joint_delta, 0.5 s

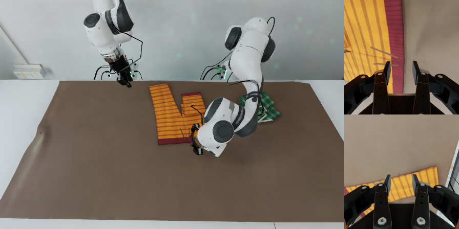R joints 13 -37 2 -154 18 119 100, 334 -258 162, 0 25 -97, -100 7 2, 40. L joints -21 50 -10 -58 -11 91 -121, 605 59 46, -39 -18 -90, 91 9 -41, 41. Camera 1052 -40 879, -59 0 -81, -1 100 1

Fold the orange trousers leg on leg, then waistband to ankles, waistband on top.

L502485500484498502499499
